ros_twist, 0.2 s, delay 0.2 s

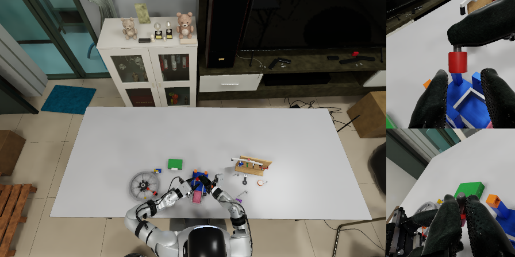R 309 -9 158, 75 65 -15, 40 -62 -68, 7. L 292 21 135, 58 -79 -21, -81 -55 -17, 29. Camera 28 42 1169, 49 -1 -87, -1 -100 0

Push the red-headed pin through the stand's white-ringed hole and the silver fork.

right_twist: {linear: {x: 0.000, y: 0.000, z: 0.000}, angular: {x: 0.00, y: 0.00, z: 0.00}}
right_gripper: {position: 0.000}
left_twist: {linear: {x: 0.013, y: -0.021, z: -0.003}, angular: {x: -0.01, y: 0.00, z: -0.03}}
left_gripper: {position: 0.026}
